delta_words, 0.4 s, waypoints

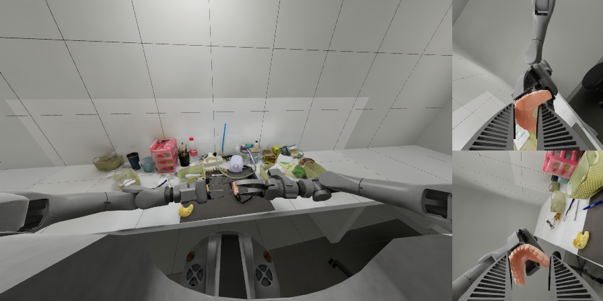R 53 391 401, -100 0 0, 0 97 26, 59. L 34 380 404, 99 -4 17, 13 79 -60, 34. Base. Camera 591, 0 47 88, 100 -1 0

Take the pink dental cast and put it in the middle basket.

R left 1 near 2 tipaway 0 open 23 L up 1 tipaway 0 close 34 B500500500
